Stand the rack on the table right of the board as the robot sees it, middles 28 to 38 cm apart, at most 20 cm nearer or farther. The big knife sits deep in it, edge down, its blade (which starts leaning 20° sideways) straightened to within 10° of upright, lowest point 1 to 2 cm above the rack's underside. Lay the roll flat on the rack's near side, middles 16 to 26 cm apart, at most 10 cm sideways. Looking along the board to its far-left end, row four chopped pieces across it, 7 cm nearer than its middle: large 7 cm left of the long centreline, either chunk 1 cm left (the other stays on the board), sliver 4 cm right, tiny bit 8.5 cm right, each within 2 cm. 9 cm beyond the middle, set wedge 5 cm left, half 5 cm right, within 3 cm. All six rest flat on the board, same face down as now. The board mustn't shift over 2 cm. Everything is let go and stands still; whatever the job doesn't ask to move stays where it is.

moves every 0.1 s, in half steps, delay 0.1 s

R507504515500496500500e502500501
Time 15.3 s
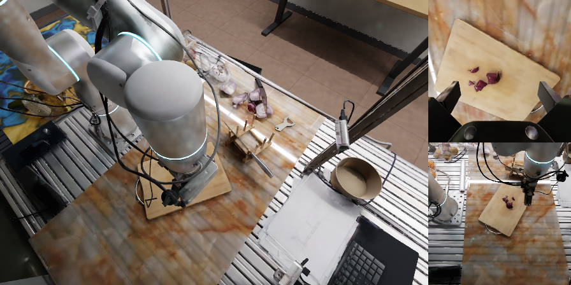C563 R489656290499600499566501575096e404505356

R522514561501482503500e504500506
R539530627502462505500e507500511
R548544692504444508500e509498516
R534554742503430510500e509498522
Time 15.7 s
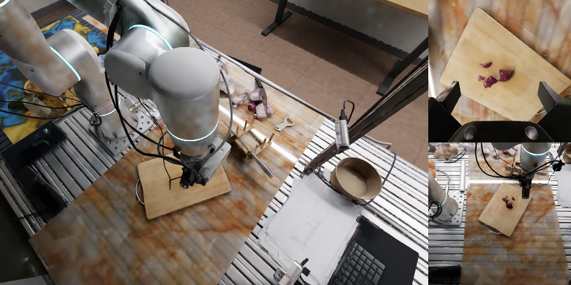C563 R495659305498600499553502585096e405505357

R504562772503418510500e508498526
R461566784502410511500e505498527
R416568774499406515500e503498527
R380566748497404514500e502498524
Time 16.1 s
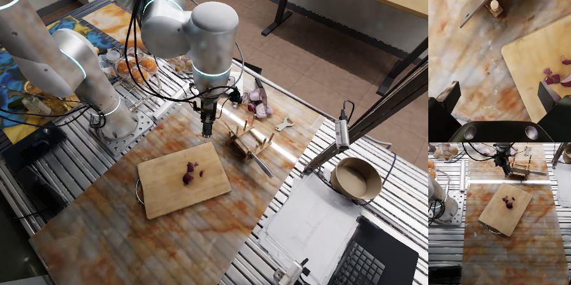C563 R496670357493600498499502600096e407505361

R353560711497406514500e500498523
R341554664495414513500e497498520
R346546619494424511500e498498516
R366538577495434509500e497498514
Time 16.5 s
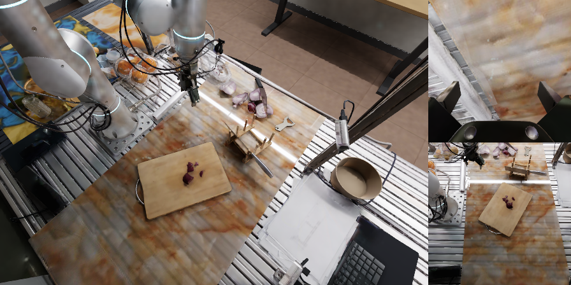C563 R471681396489599490442501581096e407505366

R394528545495450507500e497500509
R435516521496470505500e498500506
R470508506497488501500e499500502
R494502500
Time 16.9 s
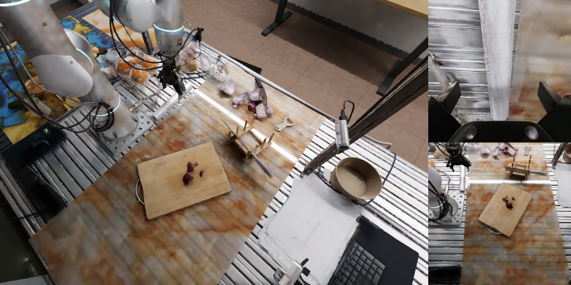C563 R454685405488598485421500561096e406504367

hold
hold
hold
hold
R498508499500498500466
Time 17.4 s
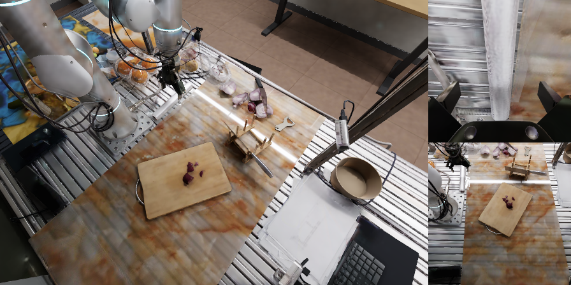C563 R454685405489598484420500560096e407504367

R498516499500498500466
R495520496499500502467
R494520494499502502485
R497518497
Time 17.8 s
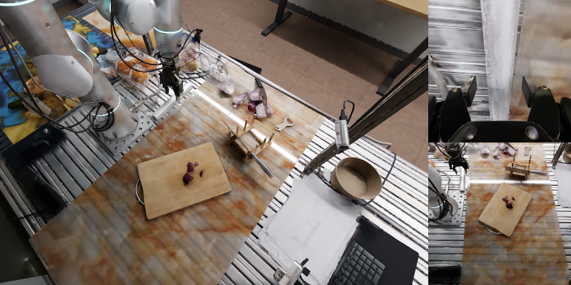C563 R454688405489598484420501560062e409505368

R497516497
R495514496
R497514497
R497512497
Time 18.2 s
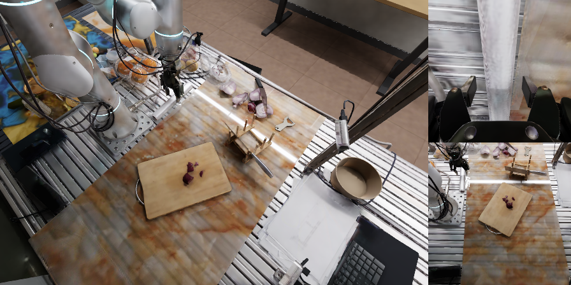C563 R454690405489598485420501560063e413505369

R497512497
R496510499
R496510499
R497508497
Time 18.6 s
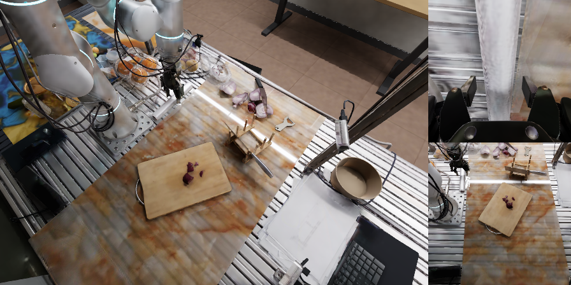C563 R454692405489598485420501560063e416506370

R497508497
R496508499e517504493
R496508499e519504494
R496508501
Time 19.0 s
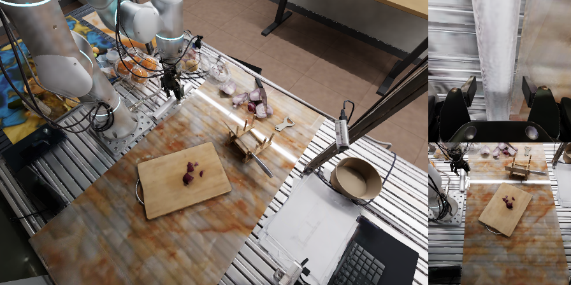C563 R454693405489598484420501560063e418506370

R497508501
R498508499
R497508497
R496508499
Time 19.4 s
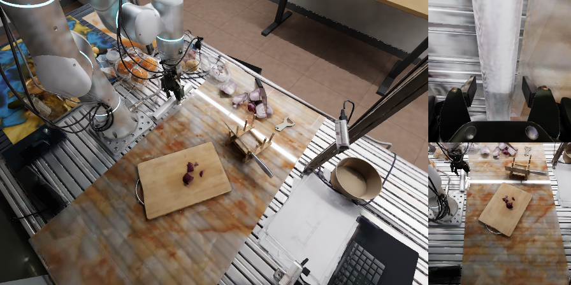C563 R454694405489598485420501560063e420507370

R496508499
R498506499
R499504497
R498502499
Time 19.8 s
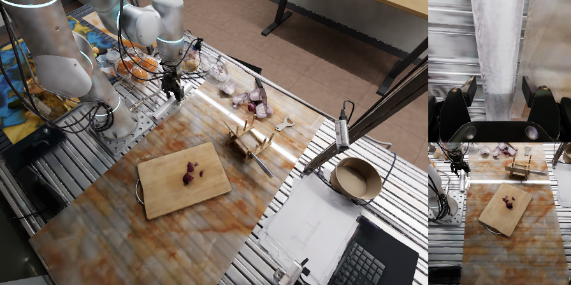C563 R454695405489598484420501560063e421507371

hold
hold
R498500499500500500460
R498500499500500500460
R498500499500500500460
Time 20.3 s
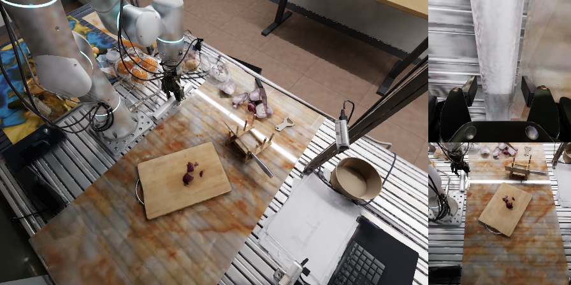C563 R454695405489598484420501560052e421507371

R499500502500500500478
R501500503500500500480
R501500503500500500481
R499500502500500500481
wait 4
R502496501
R502490501
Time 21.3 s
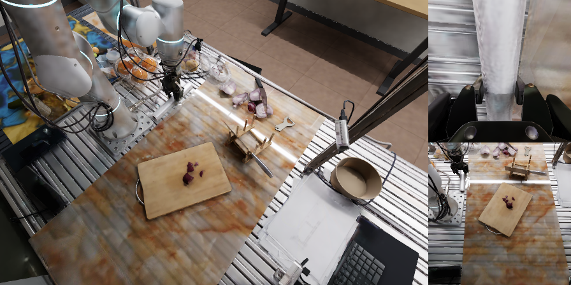C563 R453695405489598484420501560040e421507371

R502480501
R507470505
R510466508
R511464510
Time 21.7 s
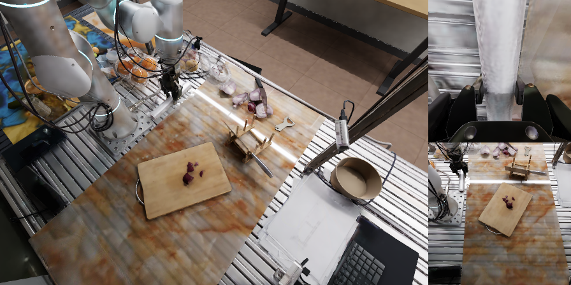C563 R452692403488598484420500560040e416506369

R510464508
R512466509
R512468509
R510466508
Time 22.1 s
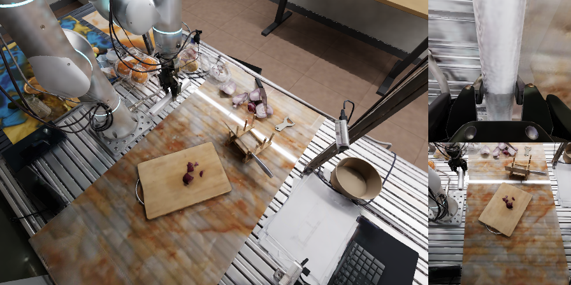C563 R452686404488598484420500560040e407505367

R509464505
R510464508
R512464509
R510468508
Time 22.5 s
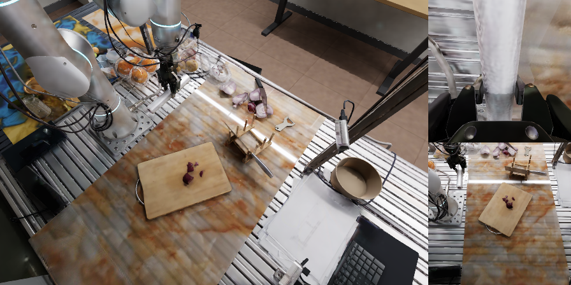C563 R452680404488598484420500560040e398504365

R511468506
R509466505
R511464506
R512464509
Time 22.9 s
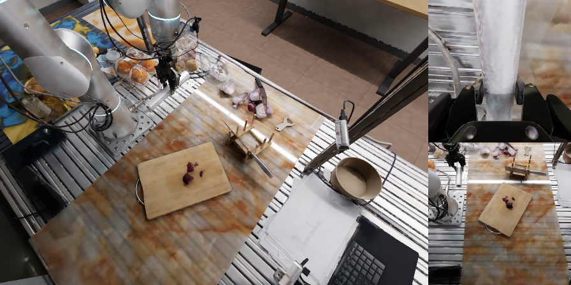C563 R452675404488598484420500560040e391504363

R511464506
R509466505
R509466505
R509466505
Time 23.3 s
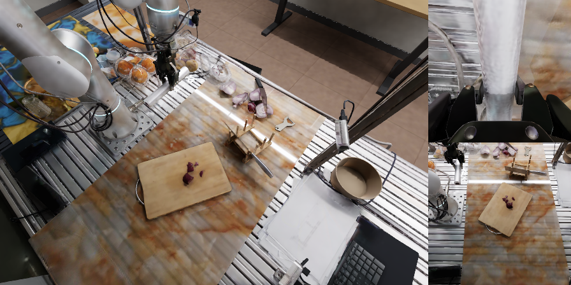C563 R452669404488598484420500560040e384505363

R511464506e461506509
R511464506e460506511
R510464508
R507466509
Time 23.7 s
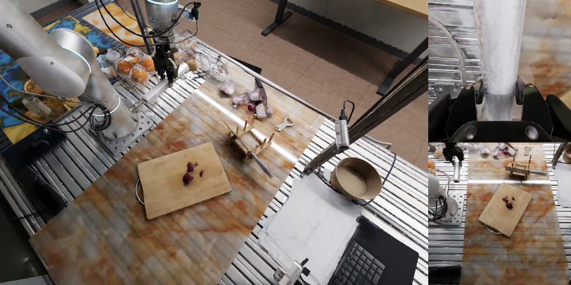C563 R453663404488598484420500560040e377506363

R509478505
R509490503
R506496502
R504496501
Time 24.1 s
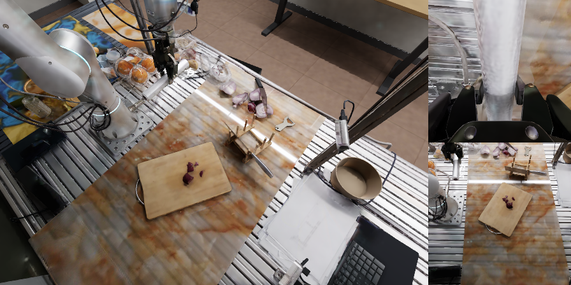C563 R453660405489598484420500560040e374506363

R504496501
R504498501
R504498501
R504498501
R504498501
R504498501
R504498501
R503498499
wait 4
Re502500501
R501502498501498503490e506498500
R503506497504498506490e515496501
R506510496508500507490e520496503
R509514493512502509490e525496503
R511516487514502509490e529494502
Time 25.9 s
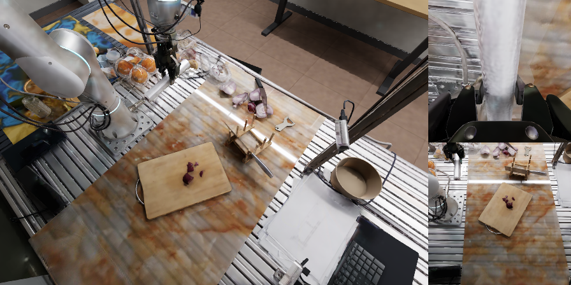C563 R455661404486598488419495558040e376506364

R511520481513504511490e537494503
R513524477515504512490e544494503
R515528476519504511490e548494503
R520530469520504509490e551494501
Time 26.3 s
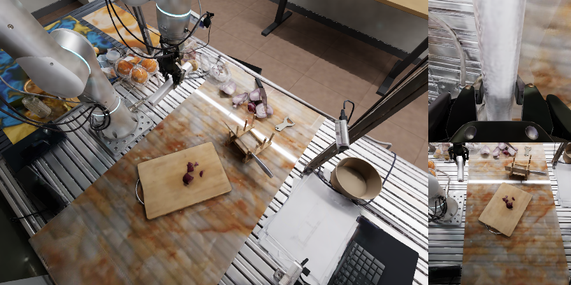C563 R458664402480598499419484557040e383505364

R519534460520506509490e555496501
R518538456523508508490e559496500
R519540447521508506490e564498500
R518542438519510505490e566500499
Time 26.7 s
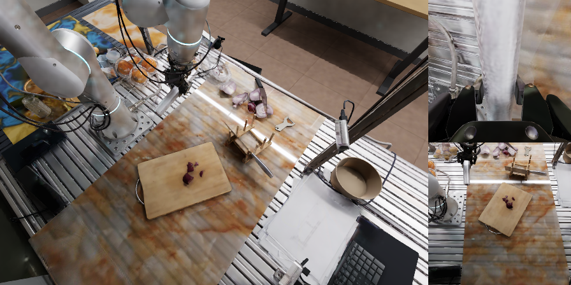C563 R463670395476596515420471554040e393504364

R516546431520510503490e569502497
R515550423519512500490e572504496
R512552413516514497490e572506494
R508554403513514494490e571510492
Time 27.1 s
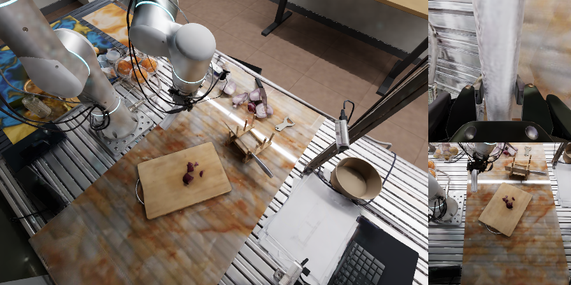C563 R468678382478593530422465551040e406505363

R498556393511514493490e572512490
R487556385506516494490e574516489
R477556375503516492490e572518488
R467556369499514491490e571520485
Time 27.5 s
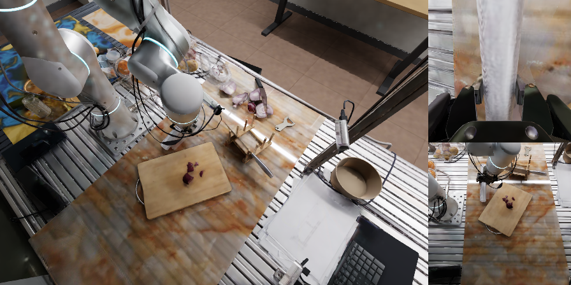C563 R469687363486592538423466555041e418507362

R500500500500500500490
R500500500500500500490
R523488536505474485490
R501504492
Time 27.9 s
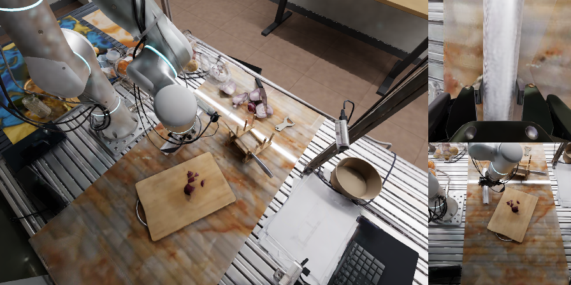C563 R470689359490592539419470551040e422507363

R494504500
R495504502
R495502502
R495490502
R495478502
R497470501
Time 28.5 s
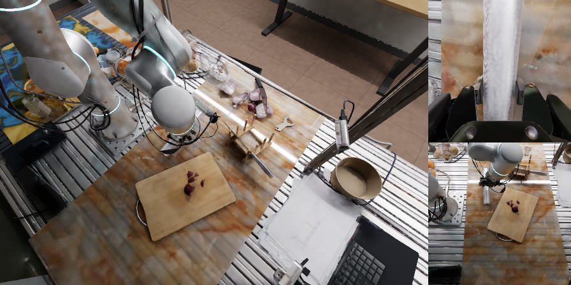C563 R470688358490592539419470551040e420507362

R497470501
R497470503
R497474503
R497474501
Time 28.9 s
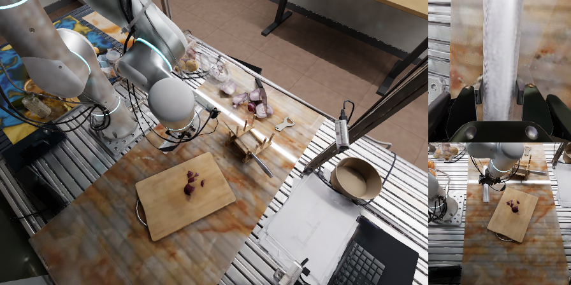C563 R470682358491592539419470551040e412505362

R497472501
R497470501
R499470502
R500470500
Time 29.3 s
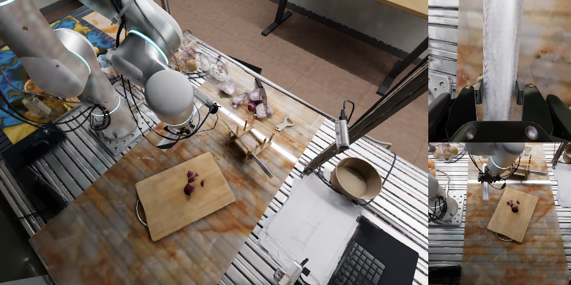C563 R470676358490592539419470551040e405504362

R500474500
R502484501
R502494501
hold
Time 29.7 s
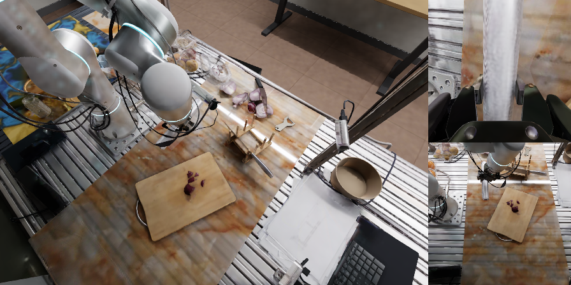C563 R470672358491592539419470551040e400504362

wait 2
R500500494e504500499
R500504470499502497490e505500498
R499508434496504494490e508500496
R490512399493506491490e508502495
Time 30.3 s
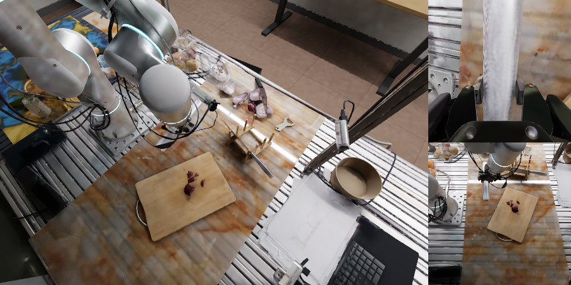C563 R470672355492592538418472550040e400504361

R478514373491508490490e510502491
R460518353490510492490e513502488
R440520338488512491490e513504481
R418520326486512491490e508504477
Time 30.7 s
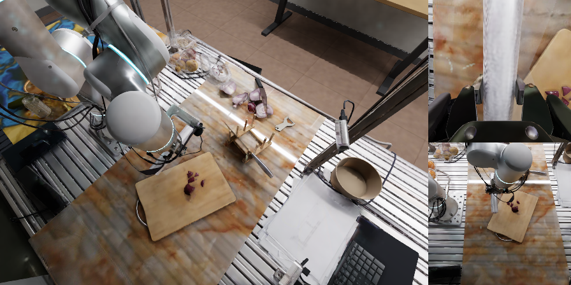C563 R465675329500595532418482554040e402504359

R397518327486512493490e502506471
R377516334484510496490e499506468
R360516347484508496490e495506466
R345514365484508496490e491506465
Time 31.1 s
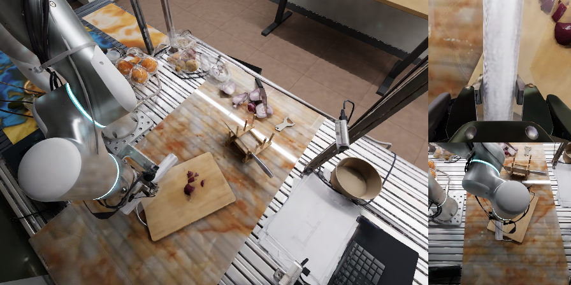C563 R444678294507598521420493559040e402505354

R331514386487510502490e487506465
R329514408489508502490e484506467
R339514429490506503490e482508468
R353510447492506504490e480506474
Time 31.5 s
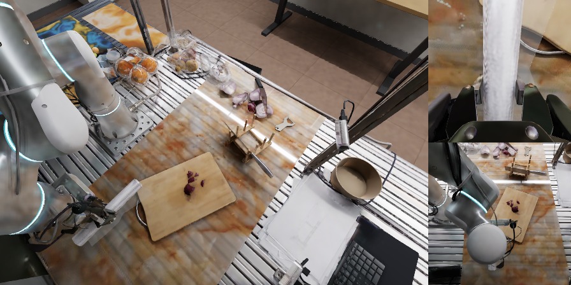C563 R412680272507599511421499561040e399506348

R379508465492504504490e482506481
R410506478495504502490e486504486
R445506493e491502490
R475506499e496502494
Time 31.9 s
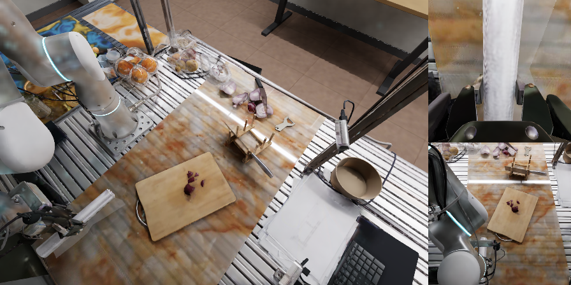C563 R390681265506600506422501563040e396507345

R496502499
hold
hold
hold
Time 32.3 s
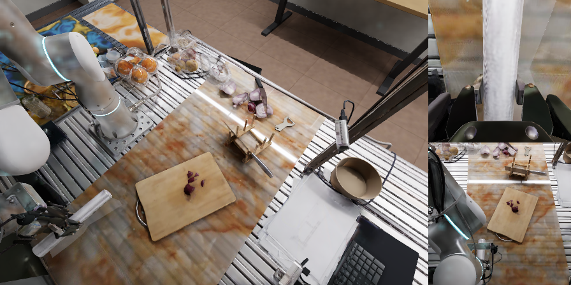C563 R388681265506600506423500564040e395507344

R501512498
R501522498
R501526504
R501524504
R501522504
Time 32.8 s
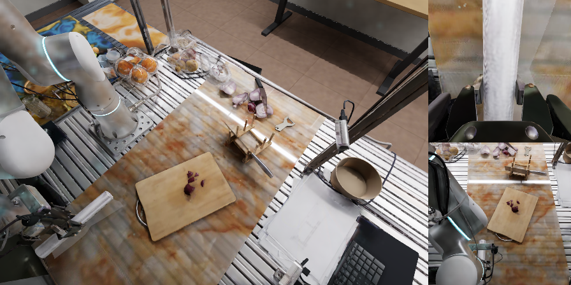C563 R388685265506600506423501563040e397508341

R501522504
R501516504
R501516504
R499514504
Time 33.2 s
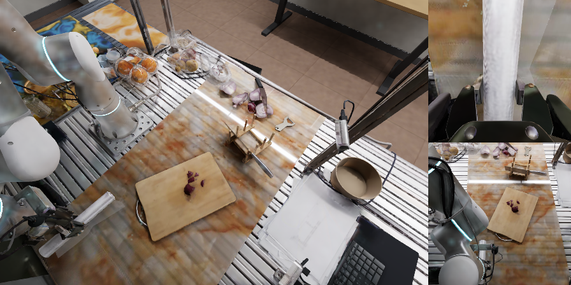C563 R388688265506600506423501563040e398510337

R499516504
R499514504
R501512504
R501510503
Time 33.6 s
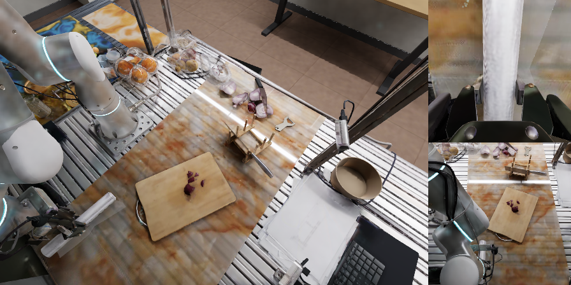C563 R388690265506600506423500563040e398510335

R501510503
R501510503
R499508502
R499508502
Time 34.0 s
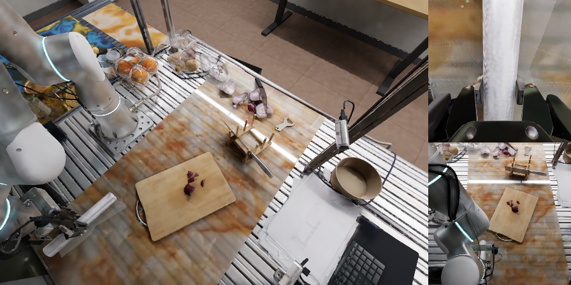C563 R388692265506600506423500563040e399511333

R500508500
R502508501
R502506501
R500506500
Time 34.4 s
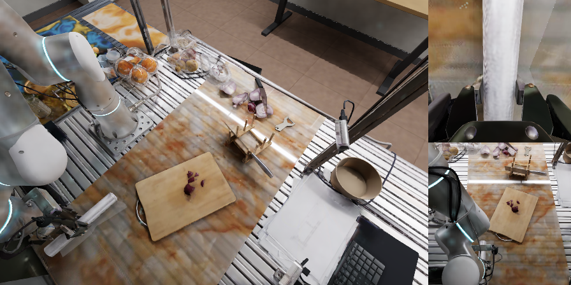C563 R388693265506600506423500563040e399512332

R500508500
R500508500
R502508501
R502506501
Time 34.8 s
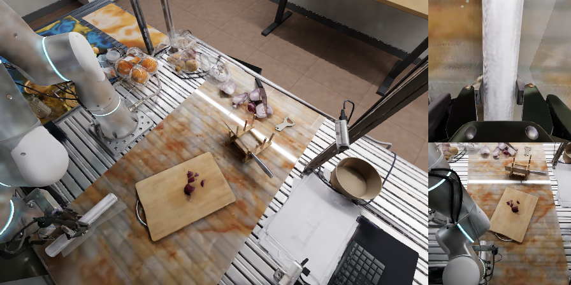C563 R388694265506600506423500563040e400512331

R501504503
hold
hold
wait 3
R499502502500500500537
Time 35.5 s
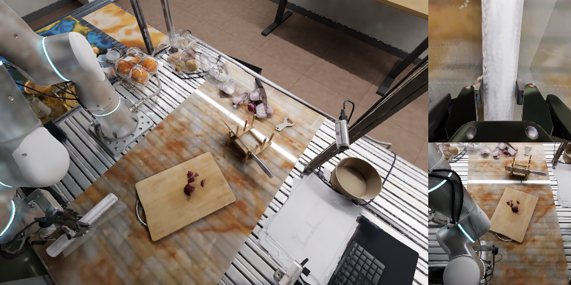C563 R388695265506600506423500563040e400512330

R500502500500500500537
R499500502500500500537
R499498502500500500524
R499486502500500500511
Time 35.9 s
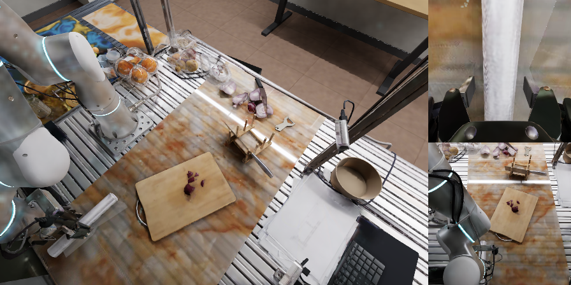C563 R388695265506600506423500563072e400512331

R500474500
R499466497
R501466498
R500466500
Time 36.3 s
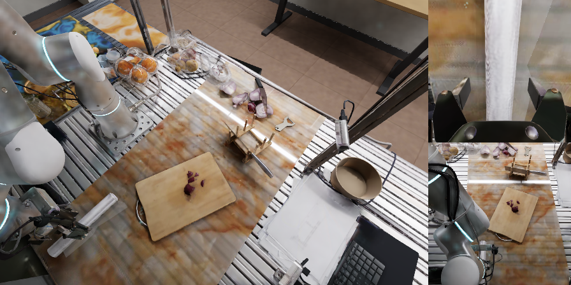C563 R388691265506600506423500563076e399511334

R500470500
R501482498
R500492500
hold
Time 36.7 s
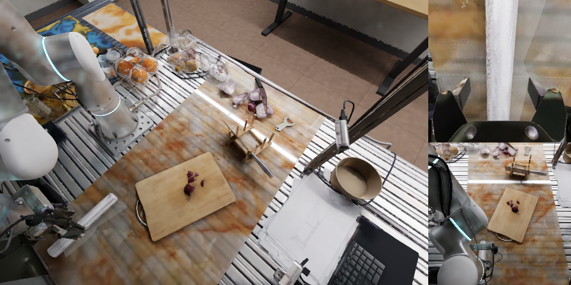C563 R389686265506600506423501563076e397509339

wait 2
R500498500e501500503
R503500499500504500500e502500501
R508500495499508502500e503500499
R514500490499510502500e506502496
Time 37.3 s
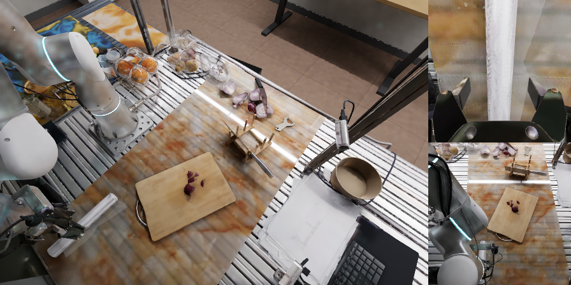C563 R389686265505600506424500565076e397509339

R523502489500512500500e508502495
R526502488500516500500e512504491
R528500482501518503500e512504490
R533500480501520503500e514504490
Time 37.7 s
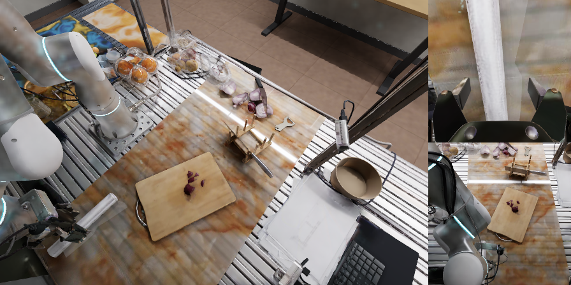C563 R392686264505600506432499573076e399509338

R538500478499522502500e517504489
R544502478499526502500e519506490
R546502478499528504500e519506488
R549502475499530504500e521506489
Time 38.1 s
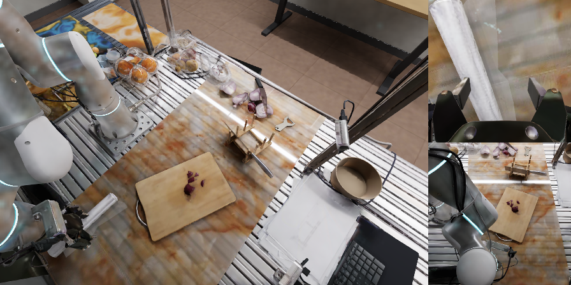C563 R400686260504600505448498585076e402510337

R555502477499530502500e524506487
R559502477499530502500e526508486
R559502477499534502500e526508488
R563502480499534504500e527508489
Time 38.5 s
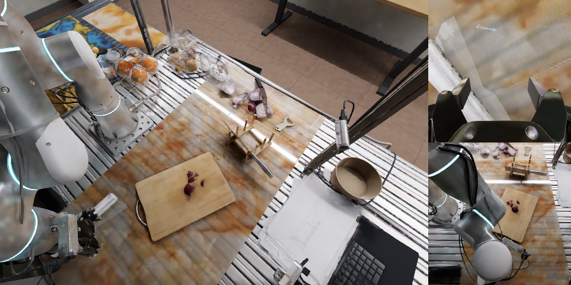C563 R410687256503600504471497596076e406511335

R564504481501536504500e529508489
R568504482499534502500e532510488
R571504481499536502500e531510490
R572502484499538502500e531510492
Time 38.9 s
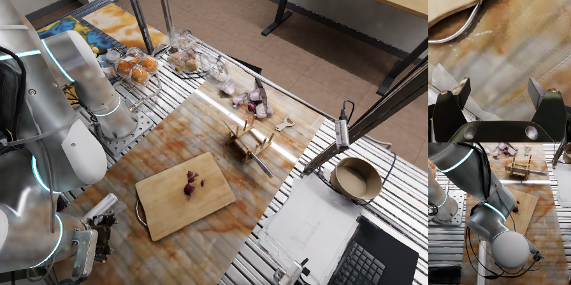C563 R422688254502600504500496600076e412513333

R573502486499536502500e532510494
R576504489497536501500e534510495
R573504492497536501500e533510497
R572504494499536502500e533510497
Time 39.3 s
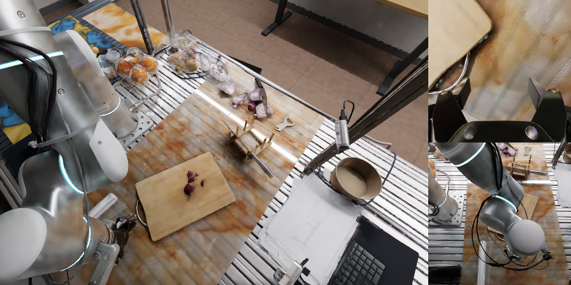C563 R436688252501600502529497596076e418514332

R572504494499536502500e533510497
R572504494497534501500e532510499
R570504500497532501500e532510501
R568504501499532502500e532510501
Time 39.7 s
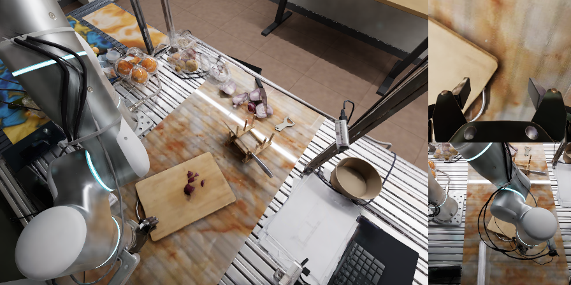C563 R449689252501600501555498584076e424516332

R566504500499530502500e530510500
R564504500497528501500e529510502
R560504505498528499500e526508503
R557504508498526499500e526508505
